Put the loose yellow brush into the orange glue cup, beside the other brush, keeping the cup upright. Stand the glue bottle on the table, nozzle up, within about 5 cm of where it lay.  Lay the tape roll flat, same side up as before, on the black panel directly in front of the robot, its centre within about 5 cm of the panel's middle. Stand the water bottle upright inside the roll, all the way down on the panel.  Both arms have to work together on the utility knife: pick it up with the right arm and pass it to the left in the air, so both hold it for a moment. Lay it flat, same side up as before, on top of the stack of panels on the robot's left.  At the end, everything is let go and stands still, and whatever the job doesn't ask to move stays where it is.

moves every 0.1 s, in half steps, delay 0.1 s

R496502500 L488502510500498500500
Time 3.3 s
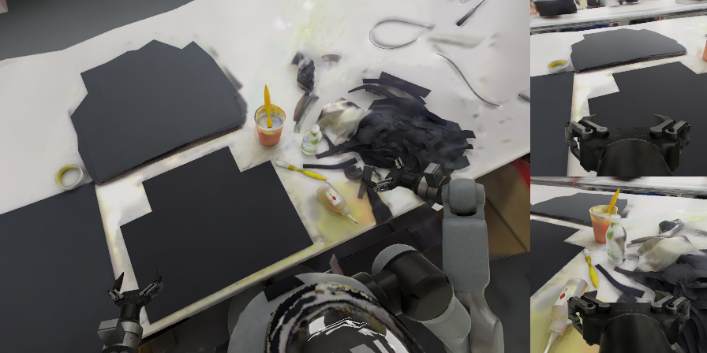C569 R588736351442564551568503574102e623702220 L406733268487560579598498518102e468686131

R493502501498498499500 L476506517500496500500
R487504500499496497500 L459510529500492500493e443516512
R486504502497496496500 L449514535498490499494e428518516
R479506501497496496493e520486510 L448516539497490501491
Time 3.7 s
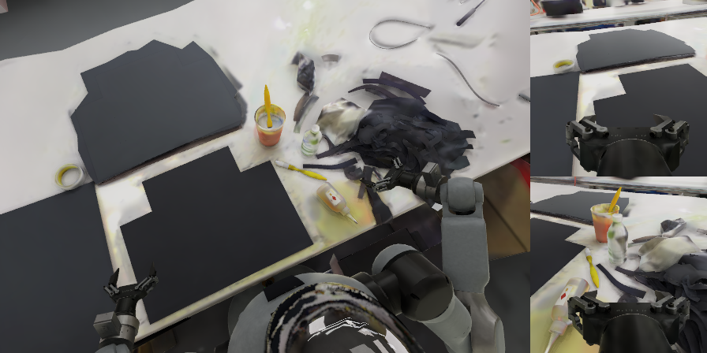C569 R586737351442565549566503575102e625701221 L399734273483561578597498523097e460689134

R476504504498494495493e523484513 L444514542497490501494
R471508499496492494490 L446514543498490499492e425520530
R472508502496492494494 L444514542498490499494e418506527
R472508502496494494493 L446518538496492500492
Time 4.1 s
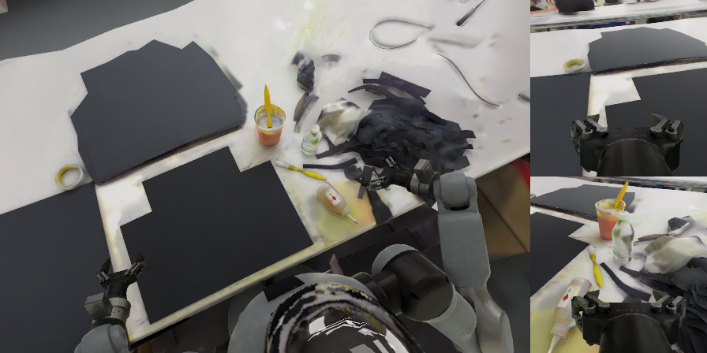C569 R581738351443569545563502578093e628699224 L388737282477562575595499531088e447695140

R472506502496494494495 L443516539498490499495
R470506503496492494493e523484522 L442512541498490499493
R471506504498492495495e526480524 L444514542496490498495e418488531
R471508499496492494493 L442512541496490498493e417482533
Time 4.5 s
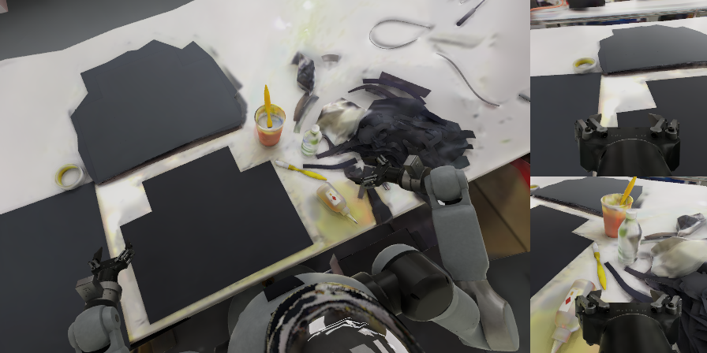C569 R576739352444572541560501580086e631697228 L376739290472563572593499537081e434697148

R471510499495494496495 L443516539498490499495
R471508504496492494493 L441514538498490499493
R472508502496492494495 L445514540496490498495e434488544
R472506502496492494493 L441512540496490500493e432482545
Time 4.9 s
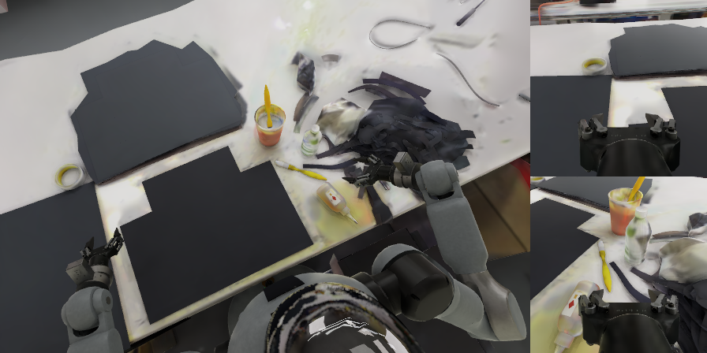C569 R571741352445575536556501583079e635695234 L365741298468564569590498544074e421696156

R472506502496494494495e523478531 L441512540496492498495
R471506504498494495493e526474533 L441512540496490498493
R471508499496492494495 L441512540496490498495
R472510498496492494493 L443512539496490498494e447480550
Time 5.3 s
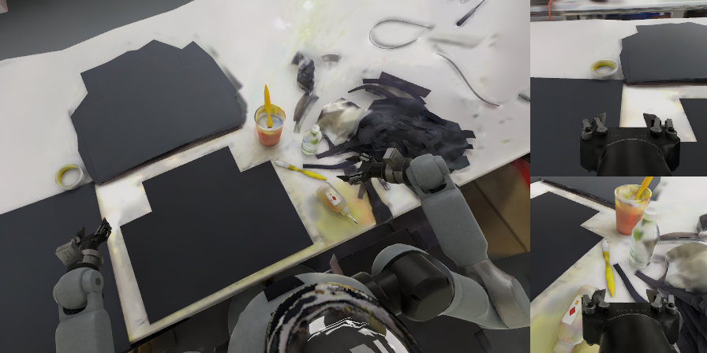C569 R566743353447578532552501585072e639692240 L354743307464566566587498549066e410695166

R472506502496492494495 L440512537496490498500e449476551
R472508502496494494493 L439510539496490498494
R473508505498494495495e519474543 L439512539497490496495
R472508502496492494493e529454550 L441512540497490496493e467488559
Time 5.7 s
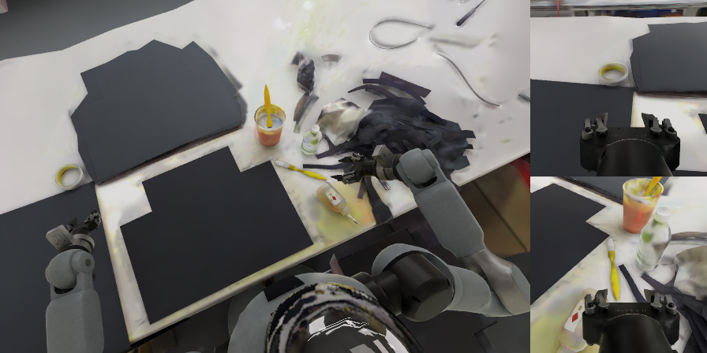C569 R560744353448581528549501587065e642688248 L343745315461568562584498555060e402693178

R473510500495492493495 L441514538497490496495e465482559
R476512499496492494493 L436508536496488500494
R479514498497492492495 L438510536496488498500
R475510501496494494493e522436564 L442512541497490496494e478490567
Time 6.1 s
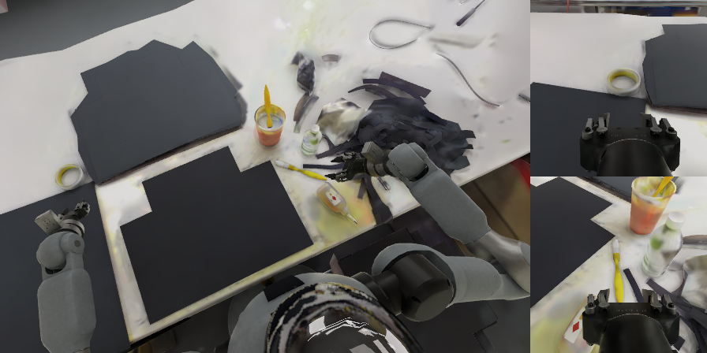C569 R554746353450583524544501590057e647678259 L332747324458570558579497561054e397692191

R477508502495494493495e518432569 L441512538497490496500e477480566
R480512499495492493493 L438510536496490498494
R481510502496494494495 L441510534497490496500
R488506503e504456542 L465510521497494496500
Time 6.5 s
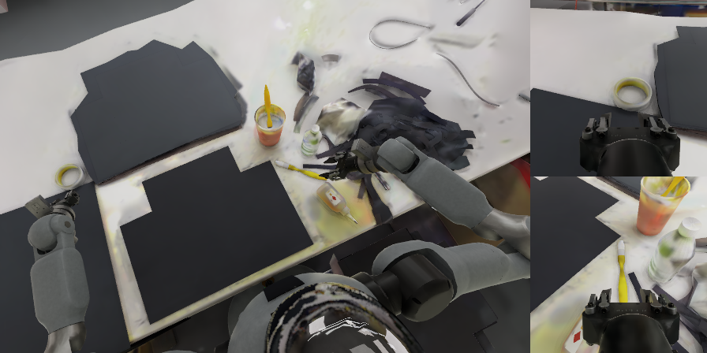C569 R549747354452586519540502592050e649668270 L321748332456571555576496565047e394690203

R493504501499498497500e505450536 L469506514496494498500e483474534
R498506499 L472508517496494498500e483470534
R498506499499498497500 L466502515
R496504500e500454531 L471504510498496499500
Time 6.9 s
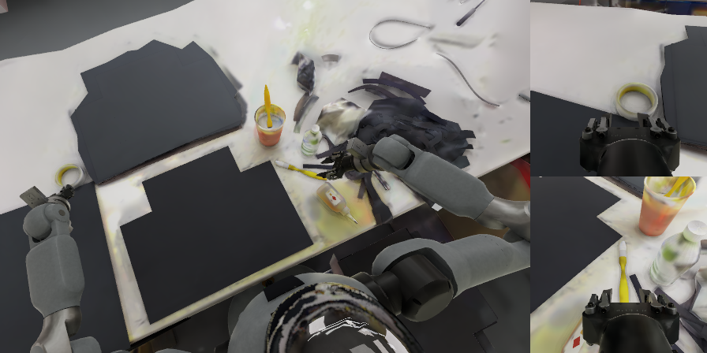C569 R548748354453587518539502592050e649661276 L315749335455573552573497568047e392687211

R496502503499498497500e500444536 L483506512
R503506499 L487504509499496497495e488476516
R499502502 L488504505498496499495e486472511
Re496462522 L483498503
